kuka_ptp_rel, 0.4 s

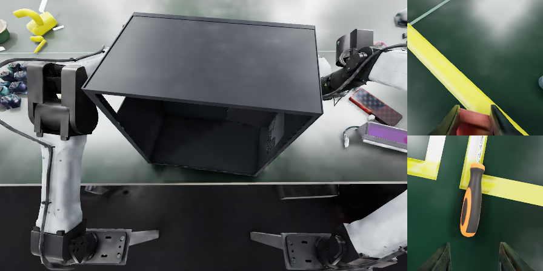R joints -5 111 81 -38 -9 -16, 449 -321 75, 39 13 -91, 23 -97 -4, 40. L joints -8 148 119 -20 29 25, 618 151 28, 52 -55 -66, -70 -71 4, 25. Camera 54 6 554, 45 1 -89, 2 -100 0

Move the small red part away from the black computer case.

R: PTP_REL {A1 -3.45, A2 -7.73, A3 -12.66, A4 9.99, A5 -6.27, A6 -3.60}
R: GRIP(25.3)
L: PTP_REL {A1 5.39, A2 -7.01, A3 -11.60, A4 3.47, A5 2.25, A6 2.30}
L: GRIP(20.8)
